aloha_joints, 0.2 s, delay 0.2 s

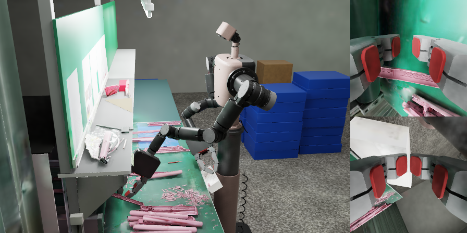R joints -97 106 -143 85 30 -72 -32, 108 88 15, -33 69 -65, -87 4 48, 9. L joints -116 -100 136 -54 19 62 25, 643 309 38, 56 11 -82, -81 -13 -57, 29. Camera 533 1834 1027, -10 -93 -34, -99 11 0
[-2.028, -1.742, 2.367, -0.948, 0.339, 1.083, 0.438, 0.27, -1.698, 1.844, -2.491, 1.477, 0.532, -1.256, -0.565, 0.09]

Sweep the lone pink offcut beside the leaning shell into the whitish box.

[-2.071, -1.748, 2.352, -0.869, 0.297, 1.038, 0.454, 0.32, -1.698, 1.844, -2.491, 1.477, 0.532, -1.256, -0.565, 0.08]
